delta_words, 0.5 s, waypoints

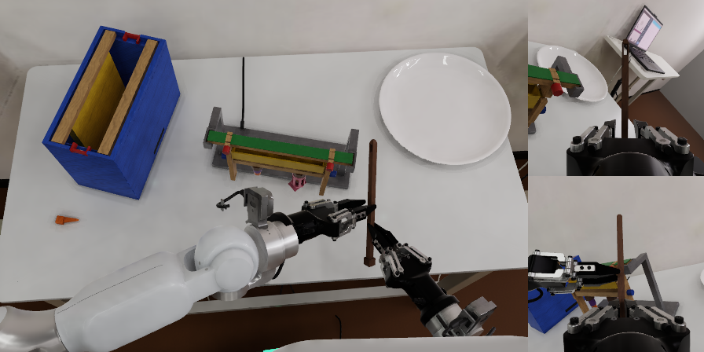R 198 880 288, -48 20 85, 85 35 39, 10. L 182 848 318, 85 35 39, 53 -63 -57, 28. Camera 1081, 0 91 40, 100 0 0

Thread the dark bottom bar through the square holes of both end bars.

R right 0 tipaway 0 close 10 L right 4 down 2 away 1 tipaway 0 close 5
